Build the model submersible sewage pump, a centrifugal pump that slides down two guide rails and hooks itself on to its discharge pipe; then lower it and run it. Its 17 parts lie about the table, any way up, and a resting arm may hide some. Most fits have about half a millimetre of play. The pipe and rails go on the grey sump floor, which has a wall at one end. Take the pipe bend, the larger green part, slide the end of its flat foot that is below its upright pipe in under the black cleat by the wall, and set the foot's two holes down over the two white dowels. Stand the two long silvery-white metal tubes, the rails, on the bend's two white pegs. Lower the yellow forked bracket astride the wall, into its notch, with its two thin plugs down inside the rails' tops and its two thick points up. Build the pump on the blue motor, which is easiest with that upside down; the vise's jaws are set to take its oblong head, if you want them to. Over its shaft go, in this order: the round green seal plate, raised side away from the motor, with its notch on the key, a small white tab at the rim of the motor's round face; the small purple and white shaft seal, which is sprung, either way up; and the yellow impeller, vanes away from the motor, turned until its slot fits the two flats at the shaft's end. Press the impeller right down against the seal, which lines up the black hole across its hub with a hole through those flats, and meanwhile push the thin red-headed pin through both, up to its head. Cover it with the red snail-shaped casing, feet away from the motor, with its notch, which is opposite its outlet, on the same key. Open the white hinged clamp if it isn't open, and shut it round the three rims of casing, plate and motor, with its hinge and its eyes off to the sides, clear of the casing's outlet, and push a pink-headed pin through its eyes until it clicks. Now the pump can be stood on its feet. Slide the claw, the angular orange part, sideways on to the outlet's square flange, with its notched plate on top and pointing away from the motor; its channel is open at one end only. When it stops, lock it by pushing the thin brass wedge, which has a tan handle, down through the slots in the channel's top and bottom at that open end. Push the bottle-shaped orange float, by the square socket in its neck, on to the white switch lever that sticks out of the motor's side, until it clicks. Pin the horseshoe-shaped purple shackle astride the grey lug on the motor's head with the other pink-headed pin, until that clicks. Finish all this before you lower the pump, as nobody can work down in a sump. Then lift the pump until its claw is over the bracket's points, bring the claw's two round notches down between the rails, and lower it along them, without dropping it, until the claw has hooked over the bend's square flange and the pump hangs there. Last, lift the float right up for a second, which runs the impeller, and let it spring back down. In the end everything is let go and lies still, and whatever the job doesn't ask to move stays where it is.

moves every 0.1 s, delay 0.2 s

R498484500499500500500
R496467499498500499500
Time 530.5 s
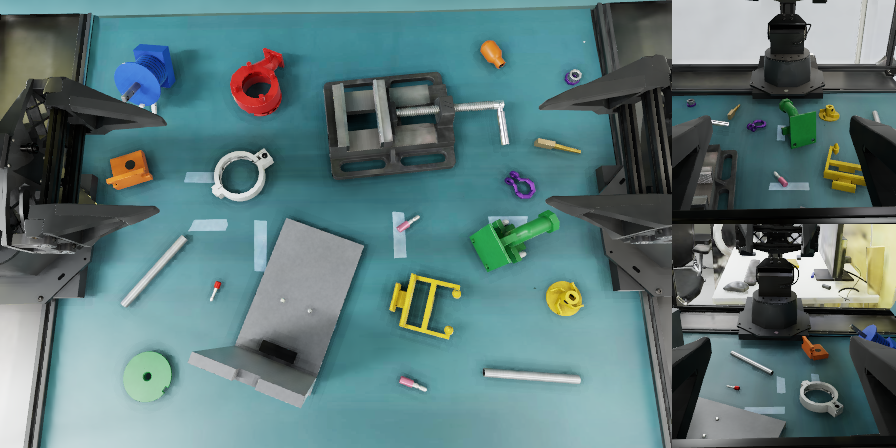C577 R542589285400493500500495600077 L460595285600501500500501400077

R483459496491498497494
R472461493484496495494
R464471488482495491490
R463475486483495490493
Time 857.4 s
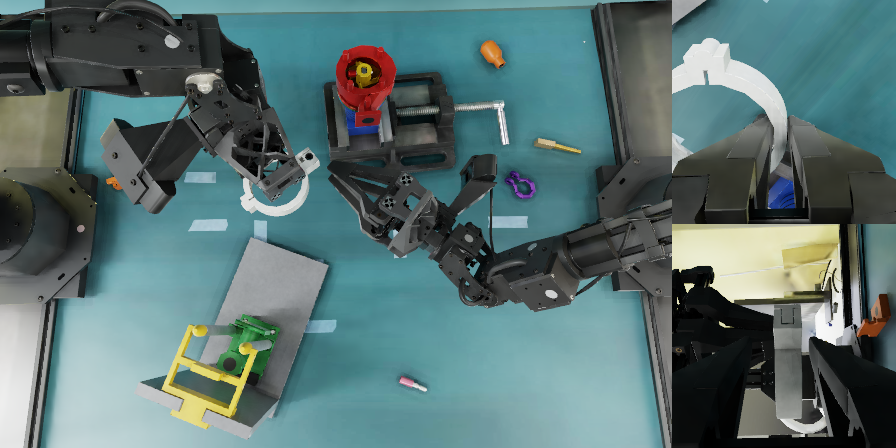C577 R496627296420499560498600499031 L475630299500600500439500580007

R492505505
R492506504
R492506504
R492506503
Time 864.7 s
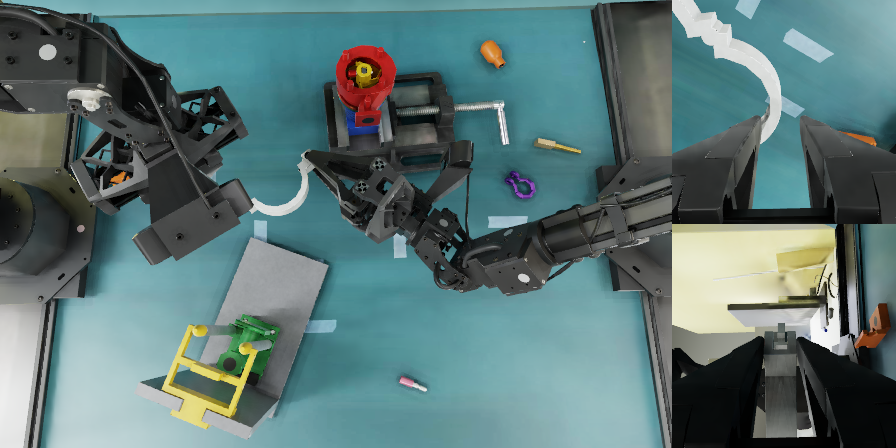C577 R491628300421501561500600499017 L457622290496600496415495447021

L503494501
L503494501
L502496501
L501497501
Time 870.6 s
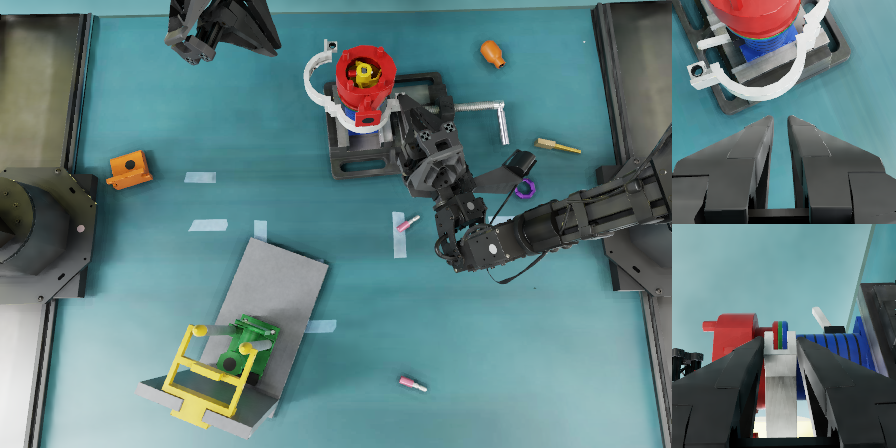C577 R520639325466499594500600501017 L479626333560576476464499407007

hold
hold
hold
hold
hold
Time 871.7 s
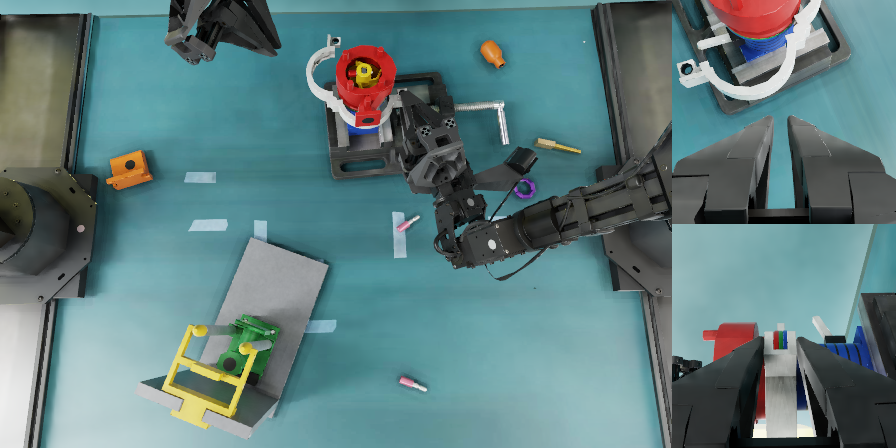C577 R521639326468500595501600501017 L479626333560576476464499407007

R499500505
R499500505
R499500504
R499500502
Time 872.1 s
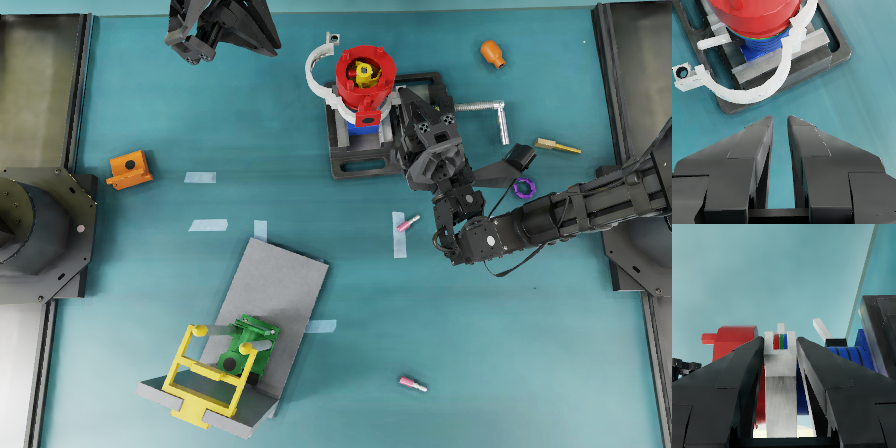C577 R520639327468500595501600501017 L479626333560576476464499407007

hold
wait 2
R499499501500499499490
R499499502501499497490
R500499503501500497490
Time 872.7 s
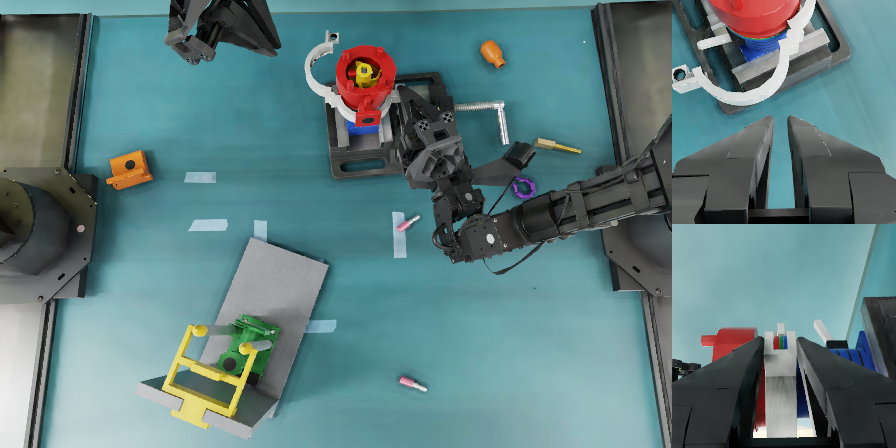C577 R520639327468500595501600501017 L479626333560576476464499407007

R501499503
R500499503
R501500504499500501490
R501501504499500503490
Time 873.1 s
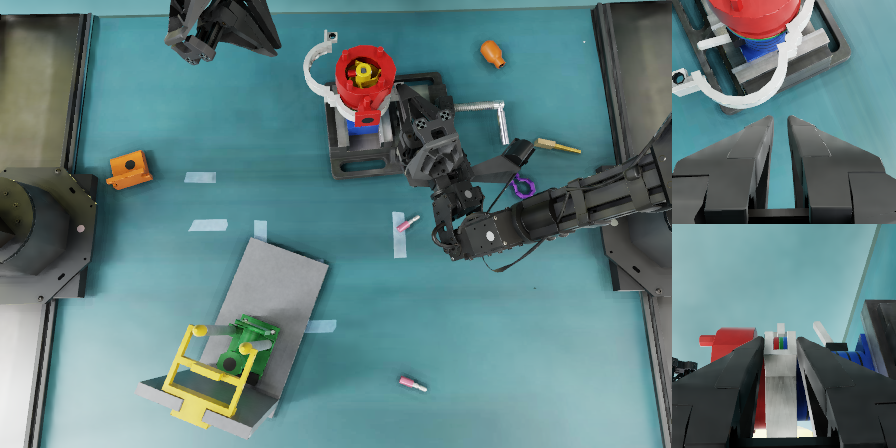C577 R520639328467500595503600501017 L479626333560576476464499407007

R501501504500500505490
R500502503500500505490
R501502503500500504490
R501502503
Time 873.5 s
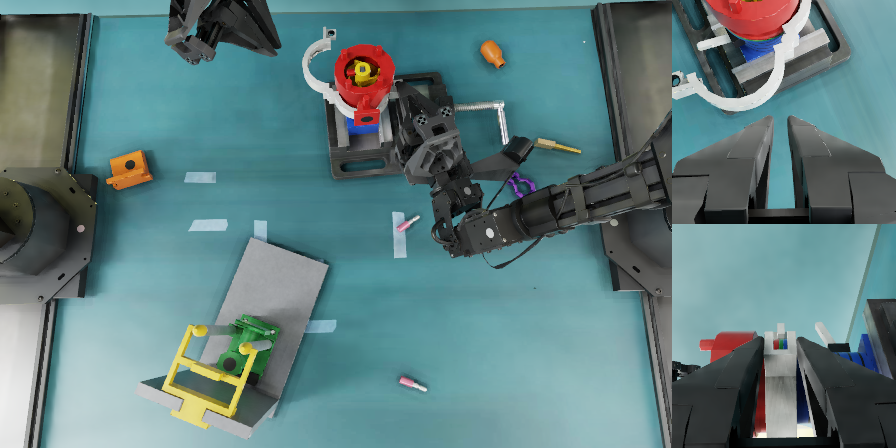C577 R520639329467500594501600500017 L479626333560576476464499407007

R500502503501500500490
R500501502501500498490
R500501502501500497490
R500501502501500497490
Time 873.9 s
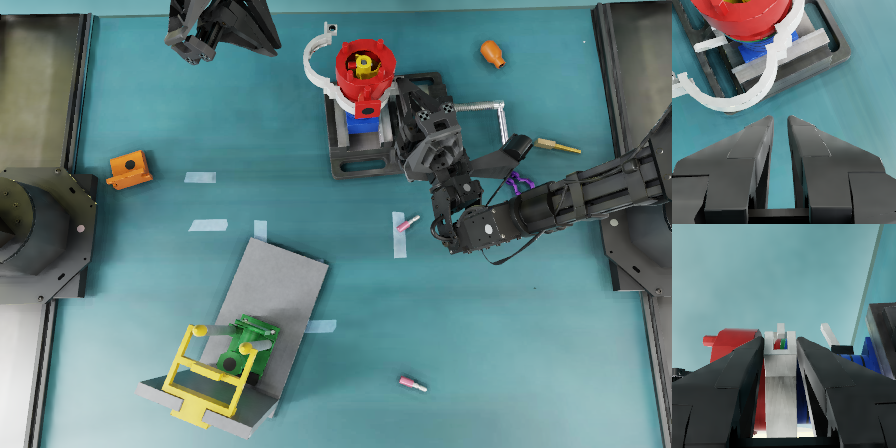C577 R520639330468499595498600500017 L479626333560576476464499407007

R500501502
hold
hold
hold
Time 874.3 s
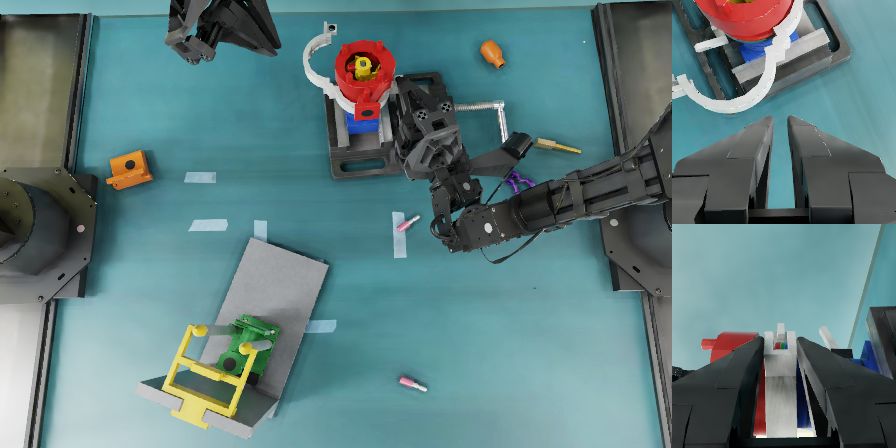C577 R520639331468499595500600501017 L479626333560576476464499407007

hold
hold
R500501499
R500501498
R501502498
R501502498
R500501498
R500501498
R501502498
R501501498
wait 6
L499502497500495500500
L498503493499491501500
L502514486498485501500
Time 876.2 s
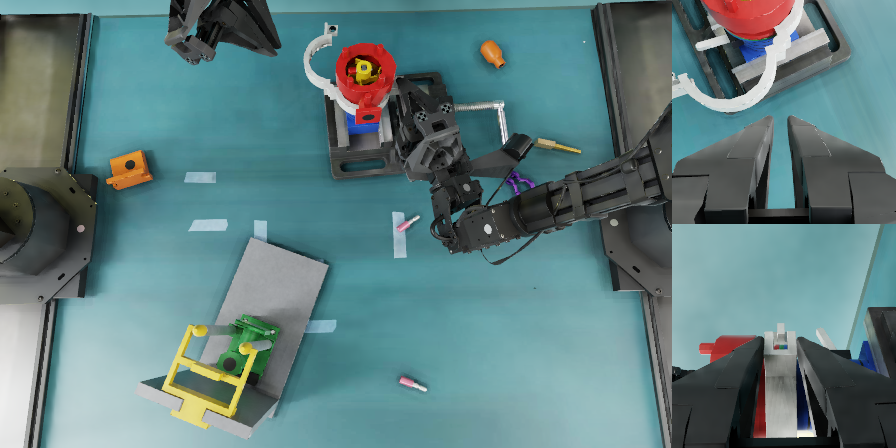C577 R520639330468499595500600501017 L479626333560577477465500407007

L507525482498480501500
L512533485499480500500
L515533489499481500500
L514525500499488500500
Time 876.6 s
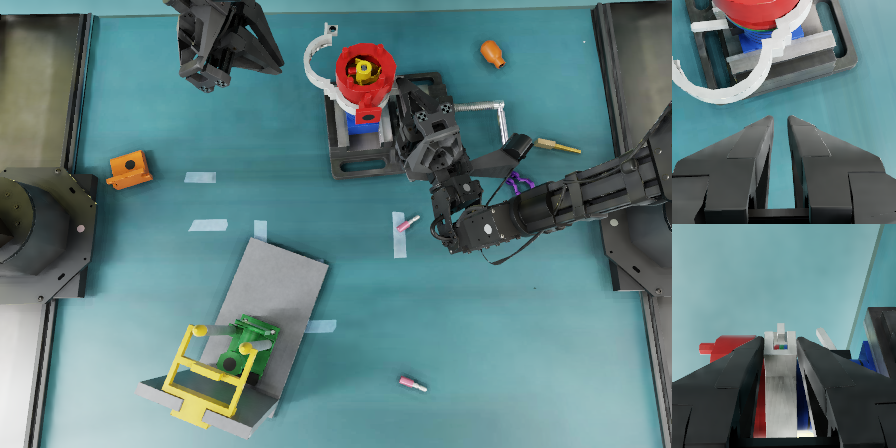C577 R520639330468499595500600501017 L480632329562577487483497401007

L513520506499495501500
L507513506
L504505505
L506501509500503500500
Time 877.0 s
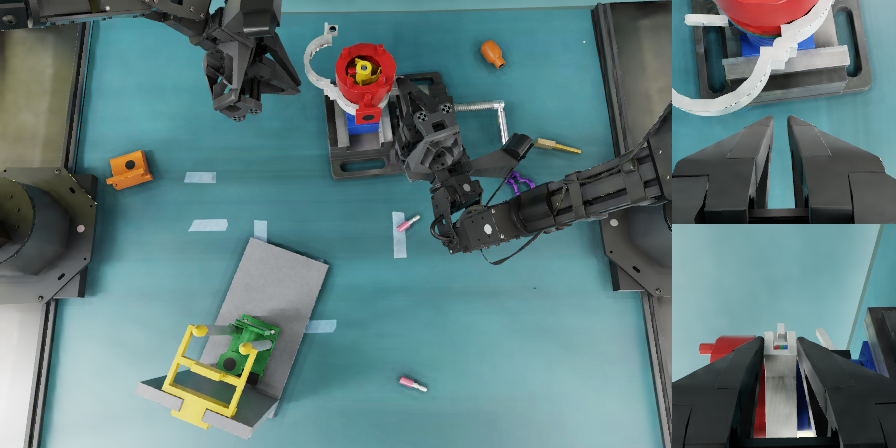C577 R520639330468499595500600501017 L485640328563577495496497400007

L508501513500507500500
L510501518500511500500
L510501521500512499500
L514500520499514499500
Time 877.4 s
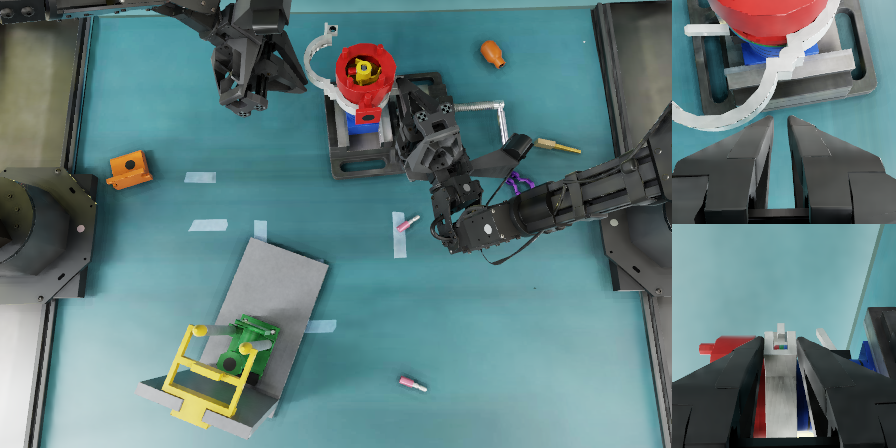C577 R520639330468499595500600501017 L487641329563577492491497400007

L517500518499515499500
L512500513499510500500
L512499509500509500500
L513499507501510499500
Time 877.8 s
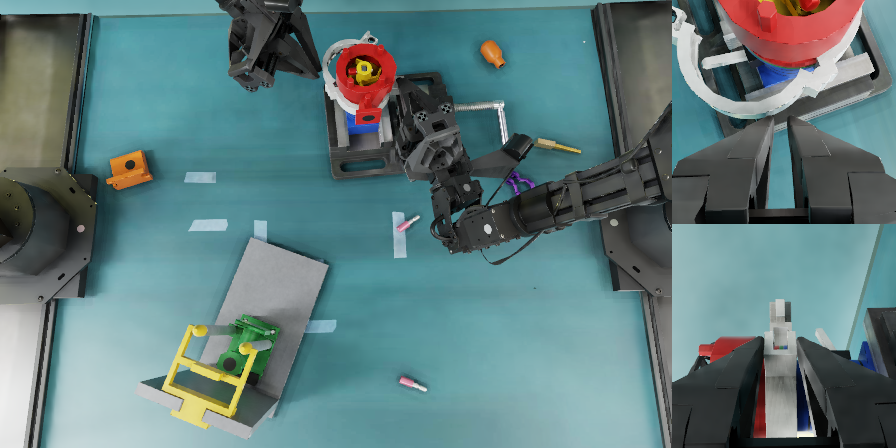C577 R520639330468499595500600501017 L491641334561577480473496404007

L512498506501509499500
L510499505500508499500
L509499503500507500500
L509499503500507500500
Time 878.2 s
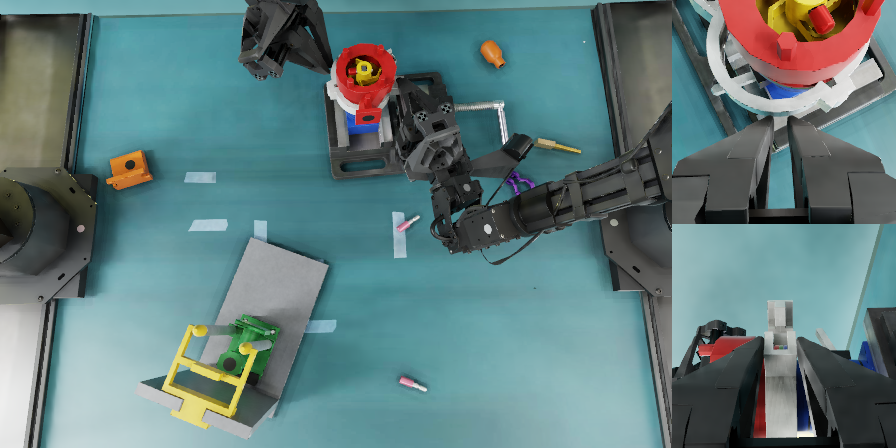C577 R520639330468499595501600501017 L495641336558577472461496408007

L507498503500505499500
L507498501500505499500
L508498499500505499500
L509497499500505499500
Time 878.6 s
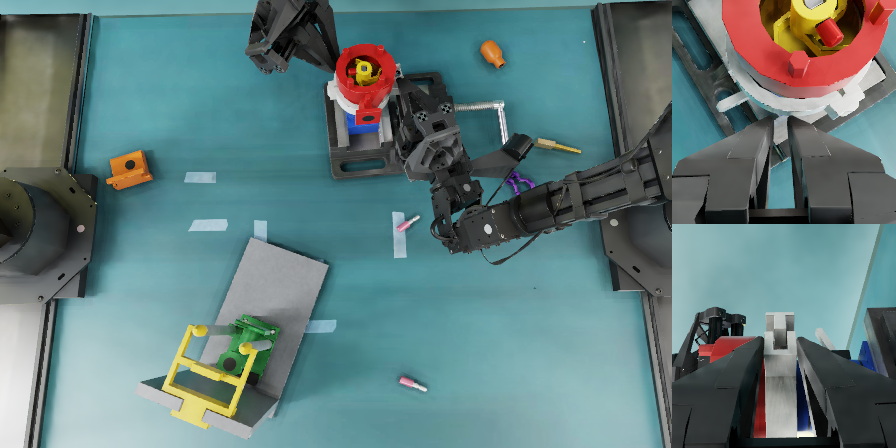C577 R520639330468499595501600501017 L498642337556577468454496411007

L507497499500503499500
L506497499
L505497498
L505496499
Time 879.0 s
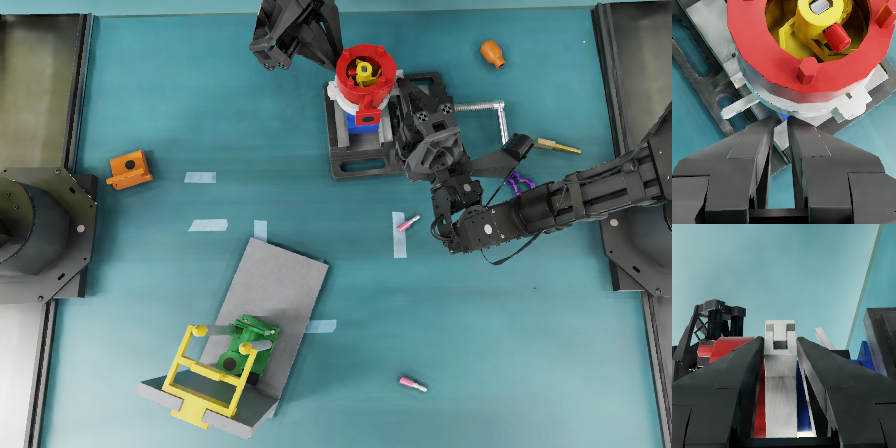C577 R520639330468499595501600501017 L499642337554577466451496413007

L504497498
L504497498
L504497498
L503498497
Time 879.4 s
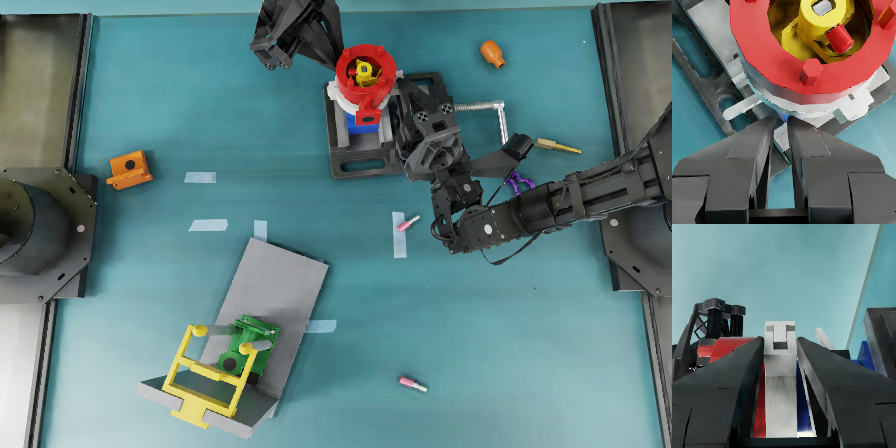C577 R520639330468499595501600501017 L499642337554577466451496413007

L502498497
L502499497
L502499498
L501500497
